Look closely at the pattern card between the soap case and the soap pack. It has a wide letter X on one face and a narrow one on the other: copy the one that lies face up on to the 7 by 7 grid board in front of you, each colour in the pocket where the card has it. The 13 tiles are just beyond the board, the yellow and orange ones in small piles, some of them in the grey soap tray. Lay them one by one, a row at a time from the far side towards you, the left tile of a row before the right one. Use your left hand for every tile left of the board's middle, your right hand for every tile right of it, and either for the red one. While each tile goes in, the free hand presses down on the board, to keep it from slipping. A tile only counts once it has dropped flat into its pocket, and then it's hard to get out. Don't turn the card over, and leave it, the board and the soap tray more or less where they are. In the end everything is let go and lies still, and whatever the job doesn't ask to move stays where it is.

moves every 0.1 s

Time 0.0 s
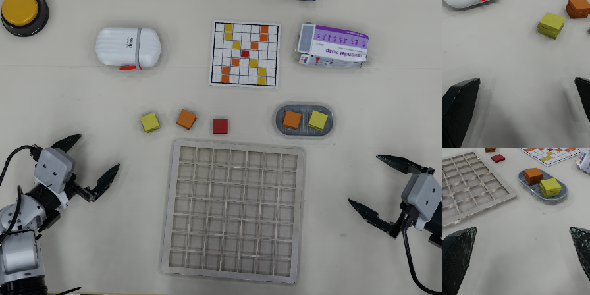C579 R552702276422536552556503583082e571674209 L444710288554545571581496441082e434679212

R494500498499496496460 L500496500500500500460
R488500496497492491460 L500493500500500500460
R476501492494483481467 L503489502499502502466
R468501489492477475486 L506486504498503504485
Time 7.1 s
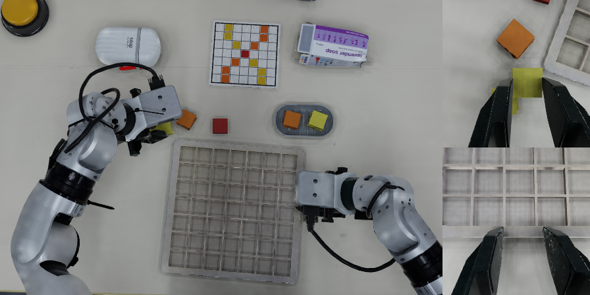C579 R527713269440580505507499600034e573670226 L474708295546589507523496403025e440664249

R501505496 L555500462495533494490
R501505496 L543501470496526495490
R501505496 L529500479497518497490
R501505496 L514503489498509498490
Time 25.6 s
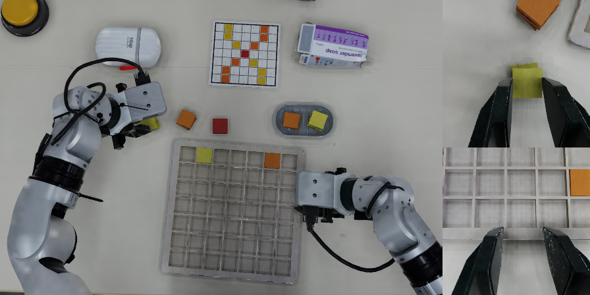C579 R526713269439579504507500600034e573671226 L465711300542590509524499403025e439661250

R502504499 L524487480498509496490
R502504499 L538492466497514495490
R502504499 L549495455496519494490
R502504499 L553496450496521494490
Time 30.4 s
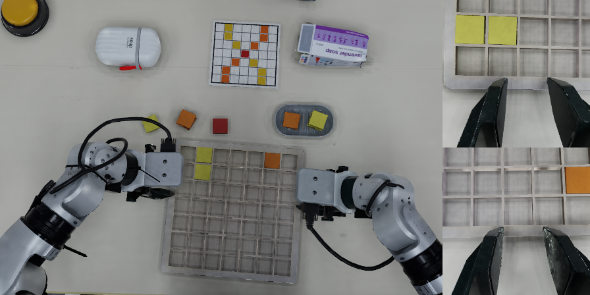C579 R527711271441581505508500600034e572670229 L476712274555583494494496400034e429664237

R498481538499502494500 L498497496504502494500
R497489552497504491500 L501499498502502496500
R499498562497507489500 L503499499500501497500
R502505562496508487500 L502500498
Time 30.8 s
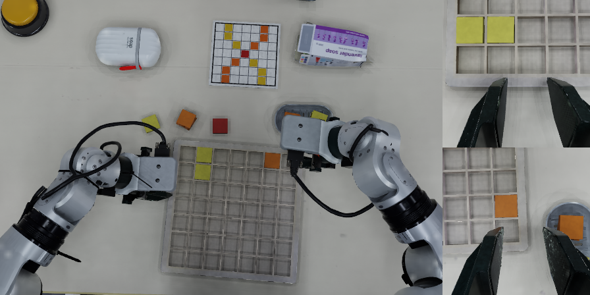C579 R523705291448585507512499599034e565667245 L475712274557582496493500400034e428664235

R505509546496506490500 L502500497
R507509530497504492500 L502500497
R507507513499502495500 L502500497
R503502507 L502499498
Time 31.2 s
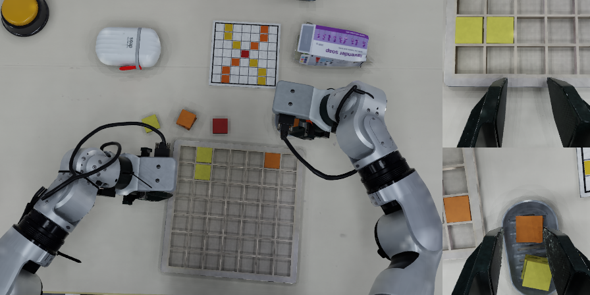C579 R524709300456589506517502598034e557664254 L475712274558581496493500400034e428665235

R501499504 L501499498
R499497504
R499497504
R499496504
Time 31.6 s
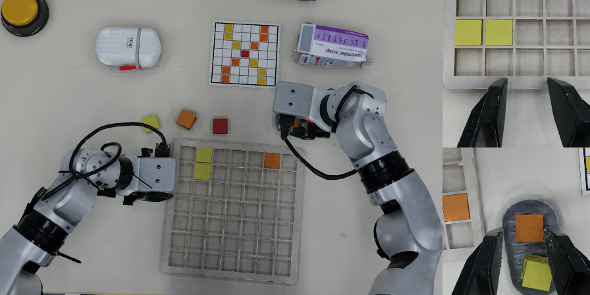C579 R524710300456590505517502598034e557664254 L476712273559581495493499400034e428665235

R499496504
R499496503
R499497502
R499498501
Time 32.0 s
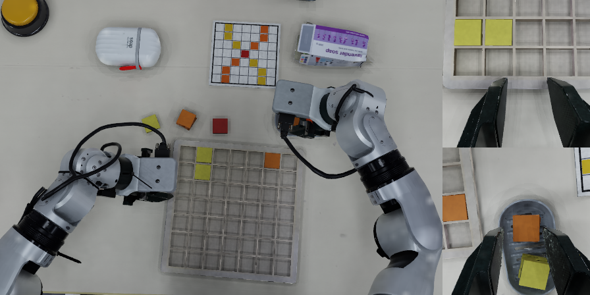C579 R524709301456590506517501599034e556664254 L476712273559581495493499400034e428665235

hold
hold
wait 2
R500500501
R500500502 L499500499
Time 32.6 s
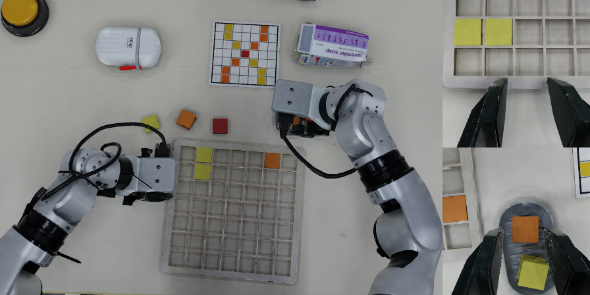C579 R524708301456590507516501599034e556664254 L475712273559581495493499400034e428665234

R500502502 L500502499
R500504502499499500500 L500503499
R500507501 L500506500
R501509500 L500508500
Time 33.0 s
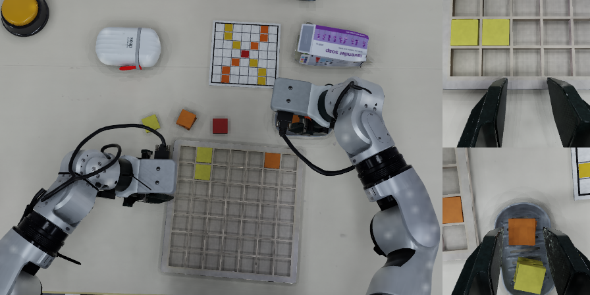C579 R524709302456590506515501599034e555664255 L476712273559580495493499400034e428665234

R501508499 L499509501
R501508499 L499508500
R501507498 L499506500
R501505498 L499504500
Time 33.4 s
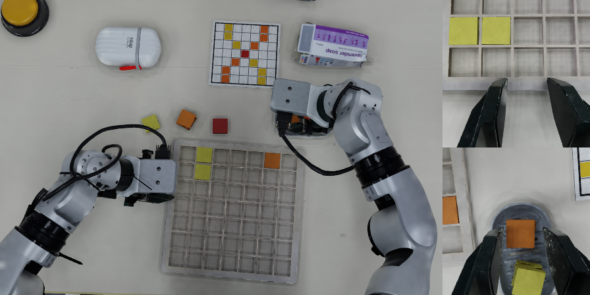C579 R524711302456590507515500599034e555664255 L476713273560580495492499400034e429666234

R502504498 L499504499
R502504498 L499504499
R501503498 L499504499
R501503498 L499504499
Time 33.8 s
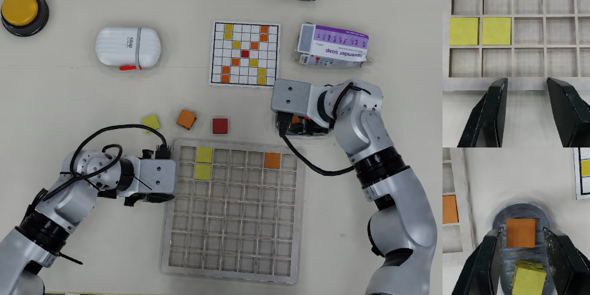C579 R524711302456590506515500599034e555664255 L476714273560580495492500400034e429666234

R501502498 L499504499
R500502499 L499504499
L499504499
L499504499
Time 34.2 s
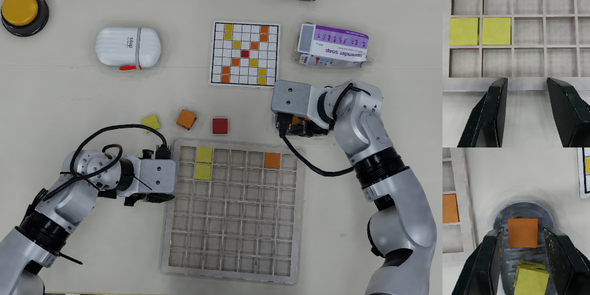C579 R524712302456590506516501599034e555664255 L476714273560580495492500400034e429666234

L499504499
L499504499
R500500500501500501483 L499504499
R500500500501500501483 L499504499
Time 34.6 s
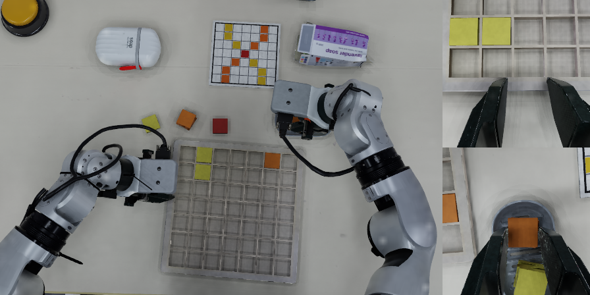C579 R524712302456590506516501599025e555664254 L476714273560580495492500400034e429666234

R500499500500500501491 L499504499
R500499500500500500493 L499504499
R501496500500500500493 L499504499
R500492501500500500493 L499504499
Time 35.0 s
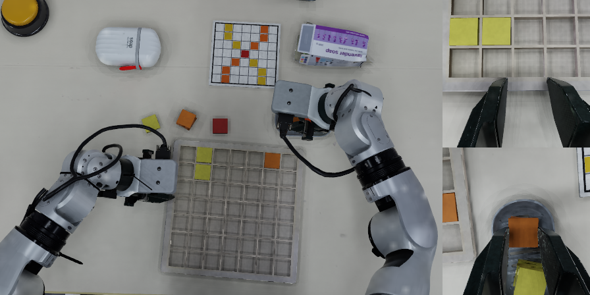C579 R524712302456590506516501599024e555665254 L476714273560580495492500400034e429666234

R498488498 L499504499
R497486495 L499504499
R490489477499498503490 L499504499
R483494460496496505490 L499504499
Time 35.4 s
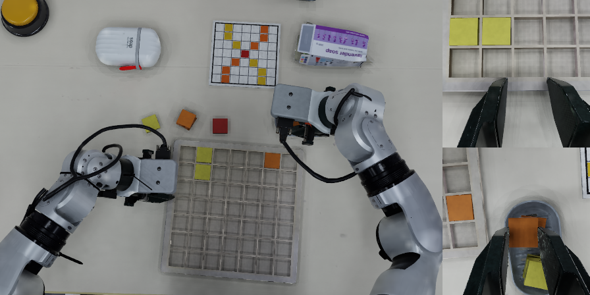C579 R523709297456590505515502599024e558665252 L476714273560580495492500400034e429666234

R476495446495494508504 L499504499
R473494443496494508500 L499504499
R478496455497495507490 L499504499
R484496469499497505490 L499504499
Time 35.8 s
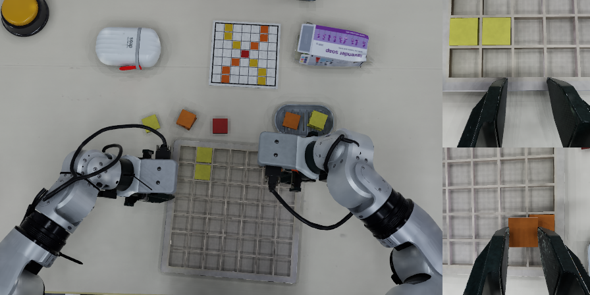C579 R516708279449586496507509599024e563670245 L476714273560580495492500400034e429666234

R493502486499499502504 L499504499
R497507493 L499504499
R499509498 L499504499
R499510498499500501490 L499504499
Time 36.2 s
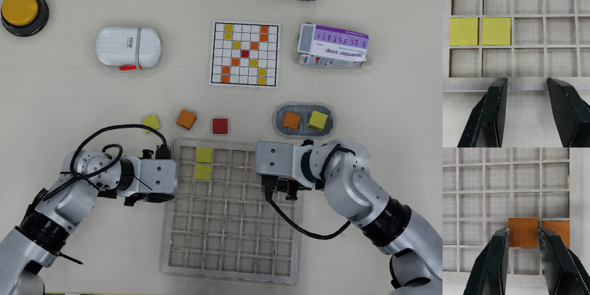C579 R514710276448585496507509599024e563671243 L476714273560580495492500400034e429666234

R500506498 L499504499
R500504498500500500504 L499504499
R500502498 L499504499
R500502498 L499504499
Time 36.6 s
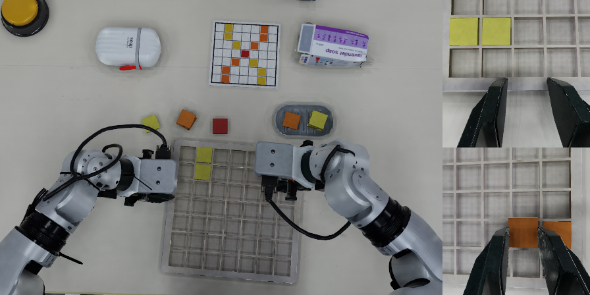C579 R514710276447585496507509599024e563672243 L476714273560580495492500400034e429666234

R500502498499500500490 L499504499
R500502498 L499504499
R500501499499500500504 L499504499
L499504499
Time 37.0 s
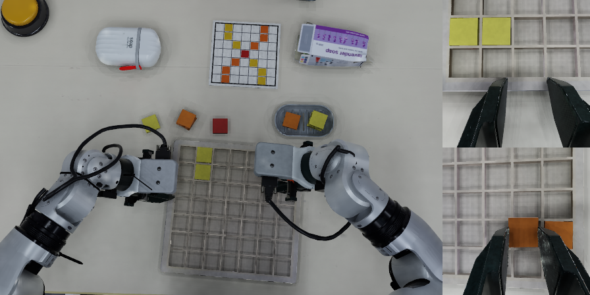C579 R514711276447585496507509599024e563672242 L476714273560580495492500400034e429666234

R500501500500500500490 L499504499
L499504499
R500500500500500500504 L499504499
L499504499
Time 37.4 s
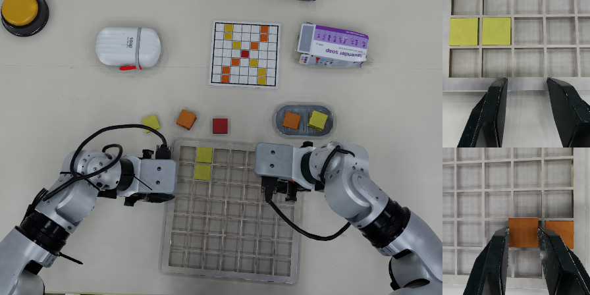C579 R514711276447585496507509599024e563672242 L476714273560580495492500400034e429666234

R500500500500500500490 L499504499
R500502500 L499504499
R500503500500500500504 L499504499
R500504500 L499504499
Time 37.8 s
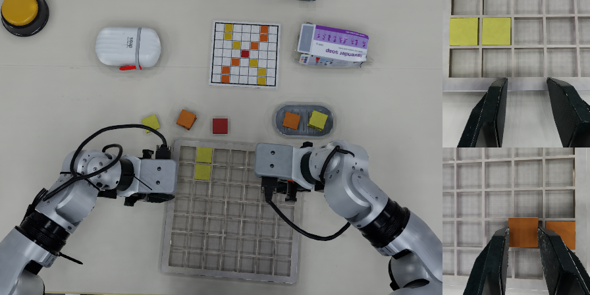C579 R514712276447585495507510599024e563672242 L476714273560580495492500400034e429666234

R500504500500500500490 L499504499
R500503500 L499504499
R500502501500500500504 L499504499
R501501502 L499504499
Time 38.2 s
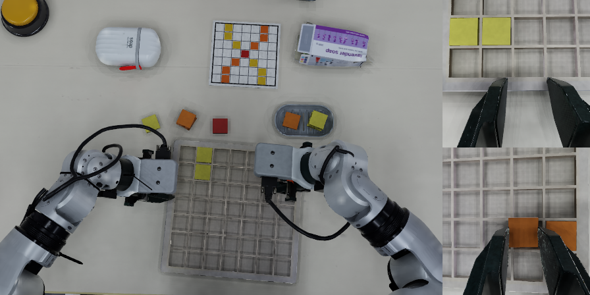C579 R514713276447585495507510599024e563672242 L476714273560580495492500400034e429666234

R502500503500500500490 L499504499
R503500503 L499504499
R503500504500500500504 L499504499
R504500504 L499504499
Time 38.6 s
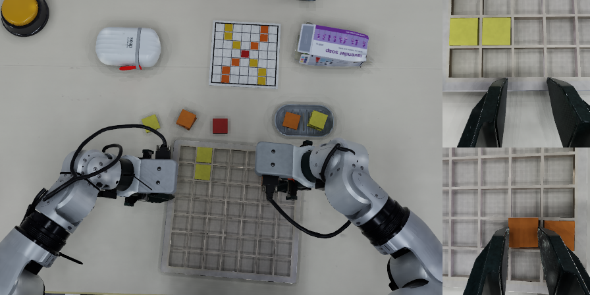C579 R515713277447585494506510599024e563672242 L476714273560580495492500400034e429666234

R504500503500501500490 L499504499
R504500502 L499504499
R503500501500502499504 L499504499
R503499501 L499504499
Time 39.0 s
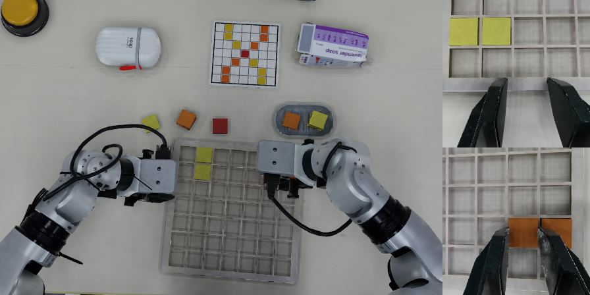C579 R515713277447585495506510599024e563672242 L476714273560580495492500400034e429666234

R502499500500501500490 L499504499
L499504499
R501499501501500500504 L499504499
L498504499
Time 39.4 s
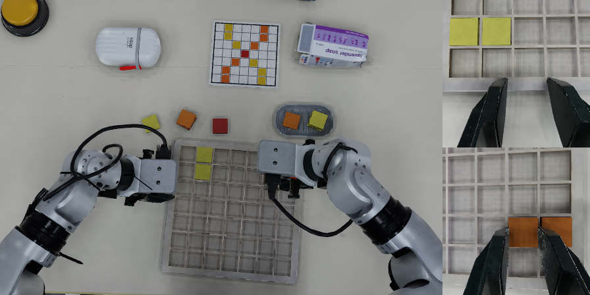C579 R516713277447585495506510599024e563672242 L476714273560580495492500400034e429666234

R501500501501501500490 L498504499
L498504499
R501500501500500500504 L498504499
L498504499
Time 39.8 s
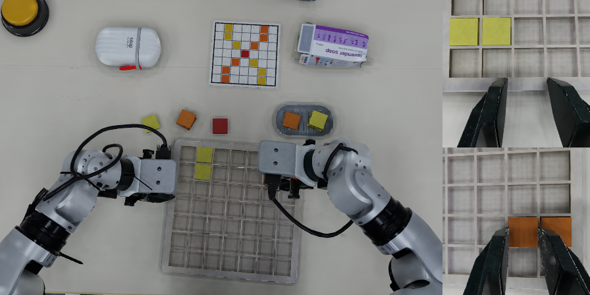C579 R516713277447585496507509599024e563672242 L476714273560580495492500400034e429666234

R501500501500500500490 L498504499
L498504499
R500500500500500499504 L498504499
R500500500500500499514 L498504499
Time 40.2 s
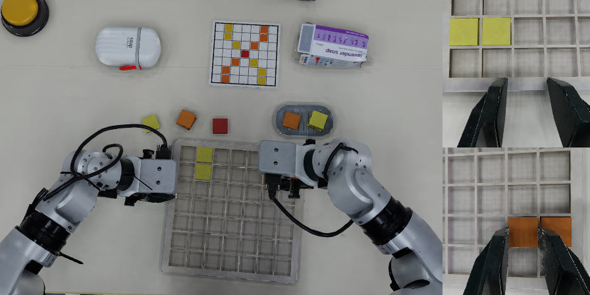C579 R516713277447585496507509599026e563672242 L476714273560580495492500400034e429666234

R500500500500500500510 L498504499
R499497499500500500505 L498504499
R498494499 L498504499
R502491496501499501500 L498504499
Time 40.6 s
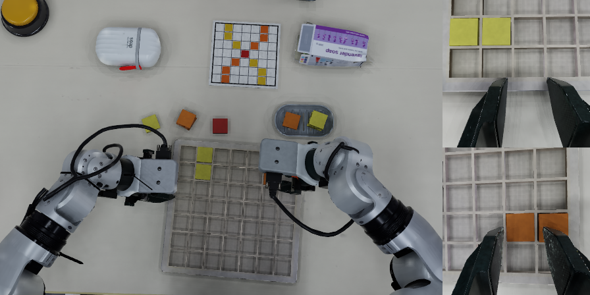C579 R517712278448586497508509599034e564672241 L476714273560580495492500400034e429666234

R504490494502499502500 L498504499
R516493483504499505500 L498500499
R524495474507499508500 L498496499
R521496478508499508500 L496489505499497502500
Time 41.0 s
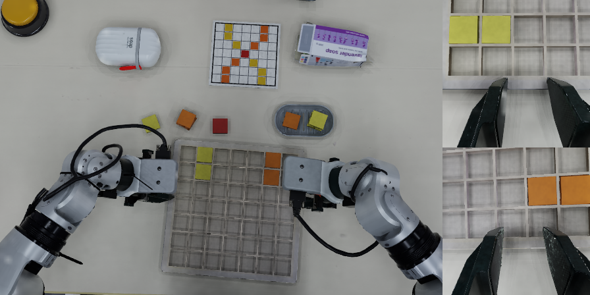C579 R525712271445584500510506599034e571671232 L475713273558581495493499400034e429665235

R510494489509498507500 L494483512499494503500
R502496497506498505500 L490482533499485505500
R499500498503498503500 L484486549499476508500
R497500499 L479494558498471510500
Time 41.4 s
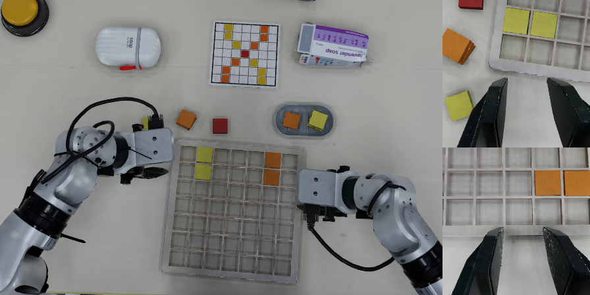C579 R527711270441581505508499600034e573670226 L472708286553585505511499401034e431663241

R499502498 L475500557497470512500
R499502497 L479505541497478509500
R499502497 L483507525498485507500
R498502497 L490506511499493504500
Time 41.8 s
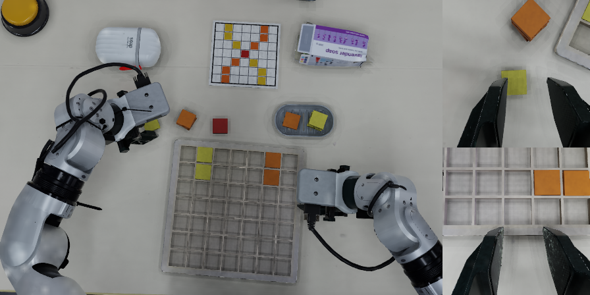C579 R527711270441581505507499600034e573670226 L467709298543589513535497406034e437662248

R498501497 L496502506501497502500
R499501497 L498499503
R499501498 L499498503
L500497503
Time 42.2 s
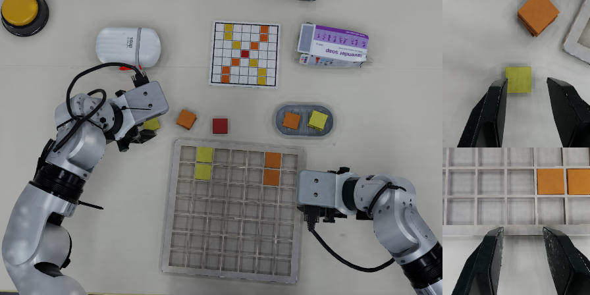C579 R527711269441580504508500600034e573671226 L466710299541590514537498407034e437662249

L500496503
L500497503
L500497503
L500497502
L500498502
L500498501
hold
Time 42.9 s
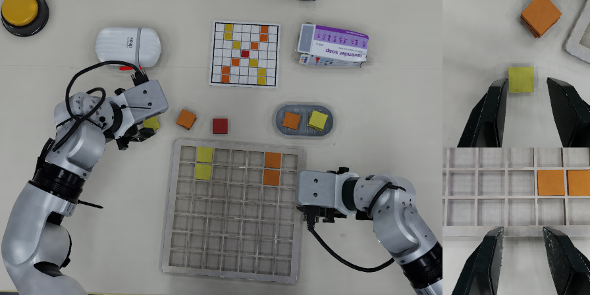C579 R527711269441580504507500600034e573671226 L466710300541590515537499407034e438662249

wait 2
L500500501
R501500500 L499500502
R501501500 L498503503
R501503500 L499506502
R501506500 L500510501
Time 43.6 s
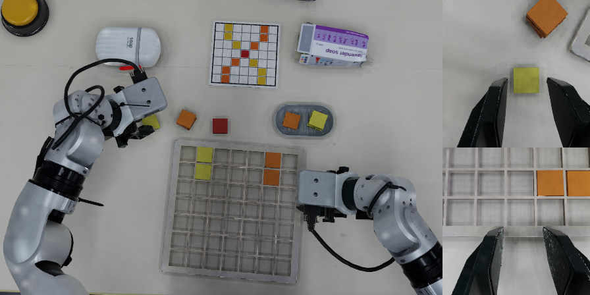C579 R527711269440580504507500600034e573671226 L465710301542590516537499407034e438662249

R501509499 L500513500
R501509499 L499513499
R502508498 L498513498
R502506499 L499509498
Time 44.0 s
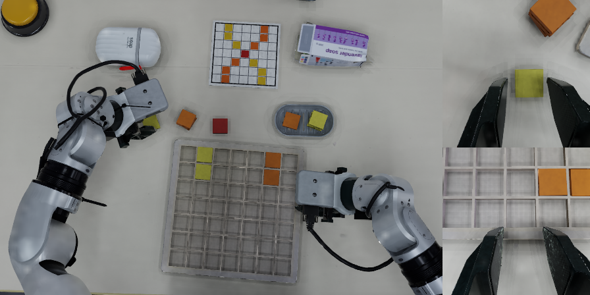C579 R526713269439579504507500600034e573671226 L465713301542589516537500407034e439663249

R502504499 L499506498
R502504499 L499504498
R502504498 L500504497
R502504498 L500504497
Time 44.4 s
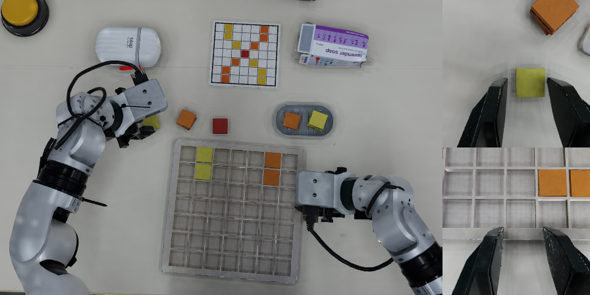C579 R526713269439579504507500600034e573671226 L465714301542590516537500407034e439663249

R502504498 L500504497
R502504499 L501503498
R502504499
R502504498
